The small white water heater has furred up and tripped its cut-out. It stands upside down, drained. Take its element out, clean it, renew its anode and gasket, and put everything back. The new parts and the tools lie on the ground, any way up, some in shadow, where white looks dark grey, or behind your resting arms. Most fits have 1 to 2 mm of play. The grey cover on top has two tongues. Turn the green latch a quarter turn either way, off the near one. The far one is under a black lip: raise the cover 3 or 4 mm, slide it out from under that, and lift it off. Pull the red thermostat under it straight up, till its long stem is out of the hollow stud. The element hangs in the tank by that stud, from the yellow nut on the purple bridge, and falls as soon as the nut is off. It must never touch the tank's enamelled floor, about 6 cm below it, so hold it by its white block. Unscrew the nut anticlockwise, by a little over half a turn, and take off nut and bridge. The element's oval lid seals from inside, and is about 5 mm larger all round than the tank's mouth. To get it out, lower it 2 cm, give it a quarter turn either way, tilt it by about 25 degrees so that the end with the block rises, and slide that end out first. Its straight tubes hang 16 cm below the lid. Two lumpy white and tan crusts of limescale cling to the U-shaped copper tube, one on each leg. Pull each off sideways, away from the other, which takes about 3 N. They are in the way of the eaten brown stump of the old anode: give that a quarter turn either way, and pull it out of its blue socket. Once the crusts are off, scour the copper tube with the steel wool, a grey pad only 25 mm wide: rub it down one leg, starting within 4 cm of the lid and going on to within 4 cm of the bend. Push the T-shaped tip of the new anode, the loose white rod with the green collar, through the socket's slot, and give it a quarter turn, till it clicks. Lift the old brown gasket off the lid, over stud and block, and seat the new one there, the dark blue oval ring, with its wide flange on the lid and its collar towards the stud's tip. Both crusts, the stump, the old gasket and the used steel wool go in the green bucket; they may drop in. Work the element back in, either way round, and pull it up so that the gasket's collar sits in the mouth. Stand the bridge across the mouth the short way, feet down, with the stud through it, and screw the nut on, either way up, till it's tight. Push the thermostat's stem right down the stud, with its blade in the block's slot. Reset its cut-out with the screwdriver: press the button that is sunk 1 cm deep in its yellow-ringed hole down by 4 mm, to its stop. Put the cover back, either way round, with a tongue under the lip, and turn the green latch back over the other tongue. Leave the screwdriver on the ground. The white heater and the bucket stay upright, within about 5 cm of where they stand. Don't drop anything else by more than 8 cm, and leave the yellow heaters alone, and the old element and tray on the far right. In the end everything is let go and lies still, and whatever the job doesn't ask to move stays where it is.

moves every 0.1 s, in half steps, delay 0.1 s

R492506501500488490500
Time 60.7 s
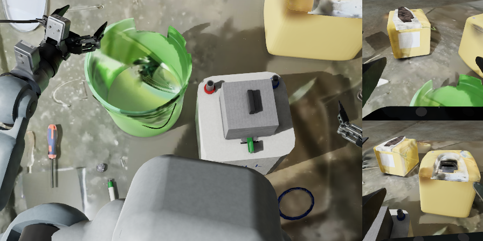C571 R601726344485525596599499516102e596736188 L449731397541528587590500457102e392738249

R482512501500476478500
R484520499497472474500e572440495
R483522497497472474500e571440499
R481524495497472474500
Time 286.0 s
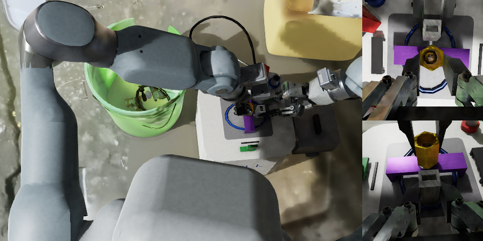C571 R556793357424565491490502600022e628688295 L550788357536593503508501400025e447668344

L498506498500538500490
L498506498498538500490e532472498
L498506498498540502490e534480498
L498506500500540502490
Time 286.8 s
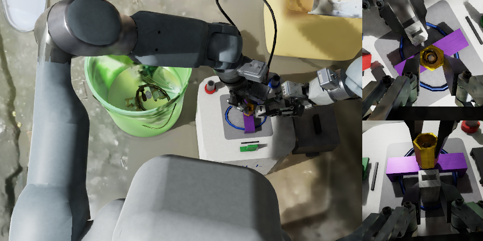C571 R555793357424565491490502599022e628688295 L549788356532593484451501413025e457662344

L500506498498536500490
L498506500498520500514
L498506500500506500513e500512502
L498506498500500500511
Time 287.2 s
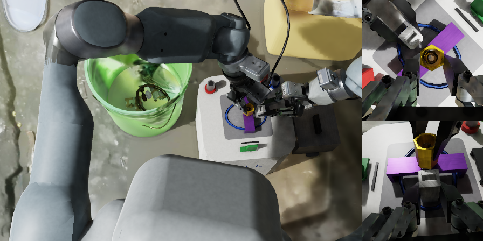C571 R555793357424565491490502599022e628688295 L549789356528593478437501422033e459666344

hold
hold
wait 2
L500482500
L500464500
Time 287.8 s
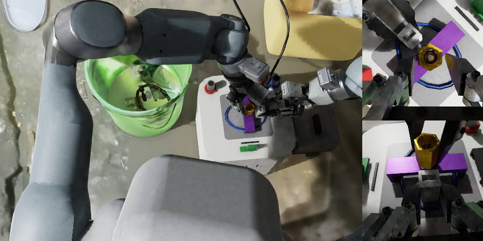C571 R555793357424565491490502599022e628688295 L549788355528593478438500422036e458666344

L503468504
L503484506e486504501
Le488512502
hold
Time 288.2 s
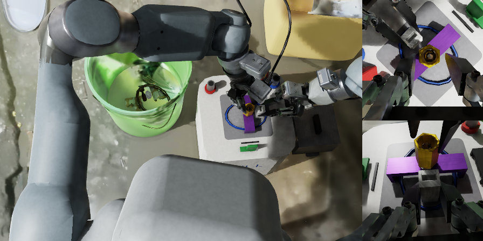C571 R555793357424565491490502599022e628688295 L549784356529593478438501422036e456665344

hold
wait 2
L500500500500484500500
L500500500500468500500
L499500494498462500500
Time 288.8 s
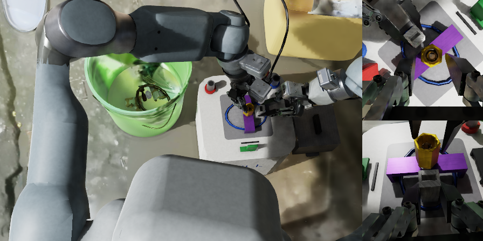C571 R555793357424565491490502599022e628688295 L549784357531593482448501415036e453666344

L502500491498464498500e460526502
L503498493498464498500e462528501
L504498491498464498500
L504498491498464500500
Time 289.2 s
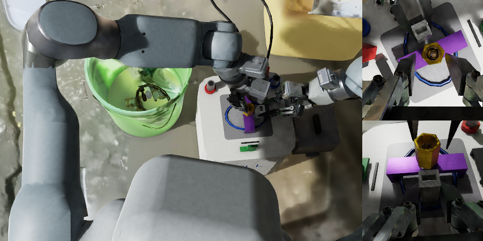C571 R555793357424565491490502599022e628688295 L549784358535593491473501404036e446670344

L504500491498464498500
L505500493500464498500e487504498
L502498491498464500500e500486498
L497498496500464502500
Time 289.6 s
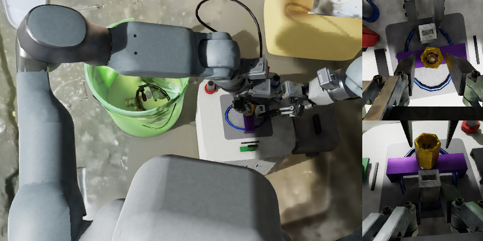C571 R555793357424565491490502599022e628688295 L550784357536593500501499400036e443673344

L500498500500464500500
L499498496500464500500e506492501
L499500496500464500500e510490500
L499500496500466502500
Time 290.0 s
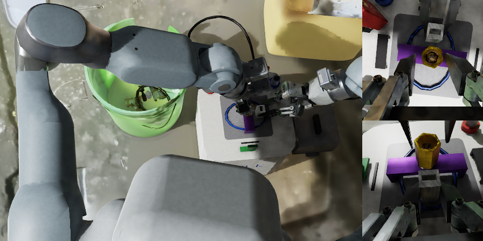C571 R555793357424565491490502599022e628688295 L550784357535593508526499403036e443672344

L500500498500464502500
L506498497500464500500e523486502
L507498493500464498500e529482501
L500498500502464502500
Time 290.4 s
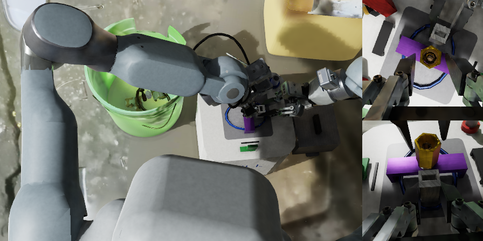C571 R555793357424565491490502599022e628688295 L550784357532593517551498414036e446671344

L496500501500464502500
L503500495500464500500
L503500495500464500500
L503500495498464500500
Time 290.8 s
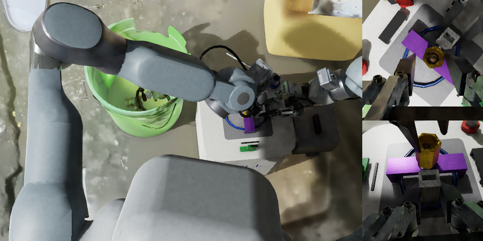C571 R555793357424565491490502599022e628688295 L549784358524593526575500433036e450673345

L504500497498464498500e506552501
L504500499500462500500e504566501
L503506495498460498500
L505512495498462498500
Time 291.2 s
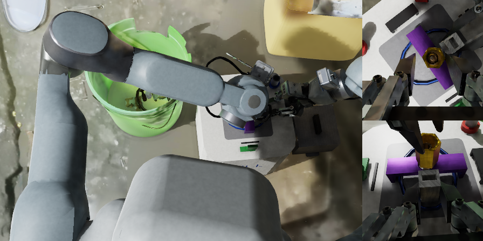C571 R555793357424565491490502600022e628688295 L549784358516594531590499456036e453682345

L504516499500466500500e520552496
L504512497500478500500e511548496
L503512495498478498500
L502512500498474500500
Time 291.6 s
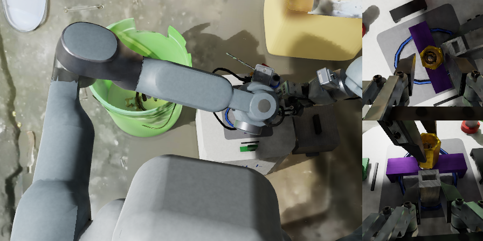C571 R555793357424565491490502600022e628688295 L549786358510593534597499475036e456689344

L502514498498476500500
L502508498500488500463
L500502500500496500463e502514498
L502500500500498500475e500510498
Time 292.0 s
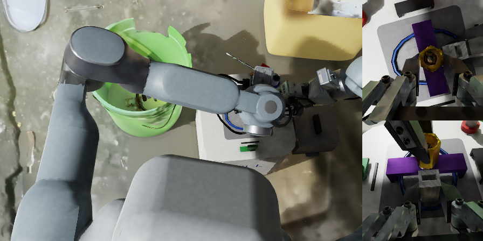C571 R555793357424565491490502600022e628688295 L549788358506594535599499485026e459692344

L502500500500500500475
L500500500500500500475
L500500500500516500490
L502500500500532500490
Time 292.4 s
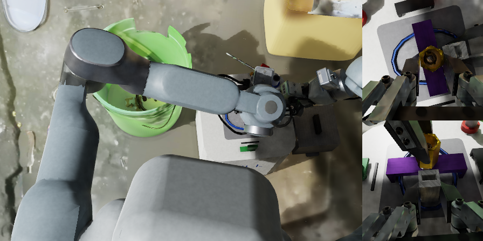C571 R555793357424565491490502600022e628688295 L549788358508594534598499481026e457692344

L502500500500538500490
L500500498500538500490
L500500498500540500490e467498500
L500500498500540500490e467504498
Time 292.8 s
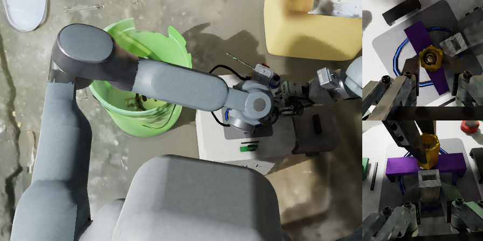C571 R555793357424565491490502600022e628688295 L550788358517594531589499454026e452690344

L502500498500536500490
L500500498500536500490
L500500498500538500490
L500500500500538500490
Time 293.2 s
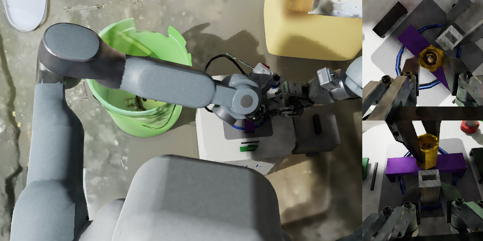C571 R555793357424565491490502600022e628688295 L550788357525594525573499431026e446688344

L500500500500538500490
L500500500500538500490
L500500500500538500490e503446504
L500500500500538500490e511434504
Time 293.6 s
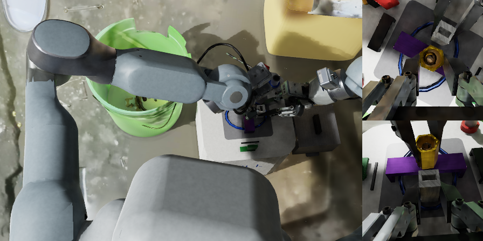C571 R555793357424565491490502600022e628688295 L550788357531594516550498414026e443684344

L498500500502538502490
L500500500500538502490
L500500500500538500490e520450500
L500500502500536500490e529440501
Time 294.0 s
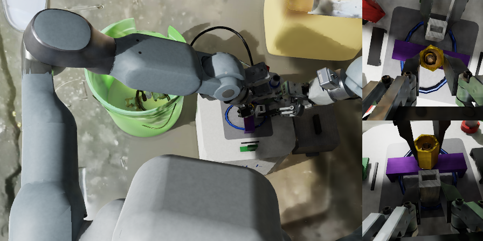C571 R555793357424565491490502599022e628688295 L550788357534594507524499403026e445675344

L500500502502538500490
L500500502500538500490
L500500502500538500490e538456497
L500500502502538502490e540460497
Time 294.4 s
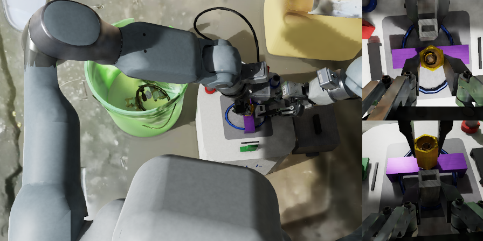C571 R555793357424565491490502599022e628688295 L550788356536593499500499400026e449667344

L500500502502538502490
L502500502500538500490
L502500502500538500490
L500500502500538500490
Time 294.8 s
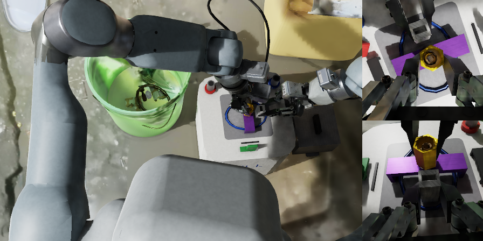C571 R555793357424565491490502599022e628688295 L550789356533594488468499405026e456663344

L500500502500538500490e509520502
L502500502502538500490e503530506
L504500501500536498490
L504500501500536498490
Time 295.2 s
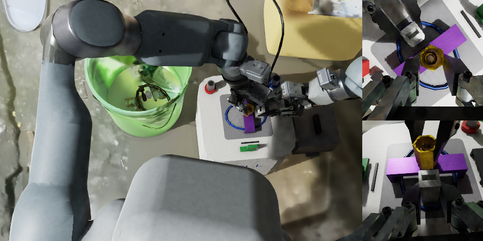C571 R555793357424565491490502599022e628688295 L549789356529594480443500418026e459665344

L504500501500538500490
L502500502500538500490e513536504
L502500502500538500490e507544505
L506500499498536498490
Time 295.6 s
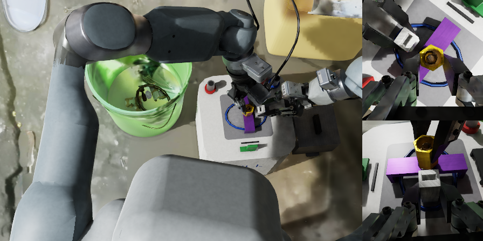C571 R555793357424565491490502599022e628688295 L549789356521594473422500437026e464669344

L504500501500536500490
L504500501500538500490e522532500
L504500501500522500490e506530501
L506500501
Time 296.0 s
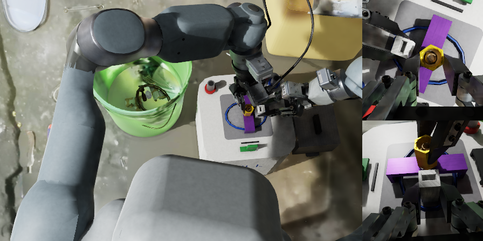C571 R555793357424565491490502599022e628688295 L549789356514594469410499456026e467674344

L504500499
hold
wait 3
L502500500500500498514
L502500500500500498512
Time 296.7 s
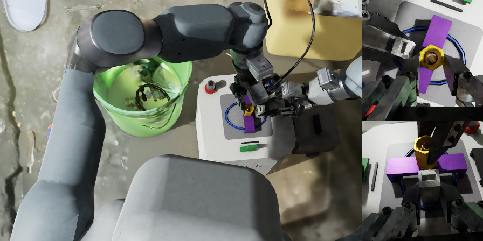C571 R555793357424565491490502600022e628688295 L549789356514594469410499457026e466675344

L502500500500500500510
hold
hold
hold
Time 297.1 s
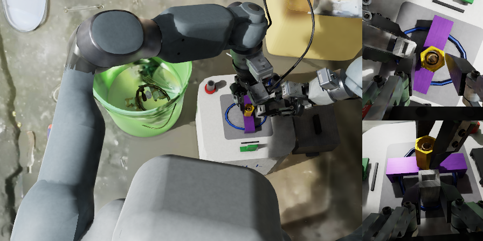C571 R555793357424565491490502600022e628688295 L549789356515594469410500457036e466675344

hold
L500482500
L500464500
L502468502
L501486504e486504503
Le488512502
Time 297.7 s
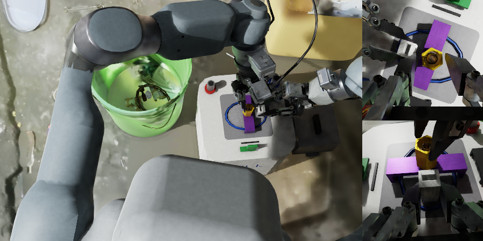C571 R555793357424565491490502600022e628688295 L549784356514594469410499457036e465673344

hold
hold
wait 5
L500500500500484500500
L500500500500468500500
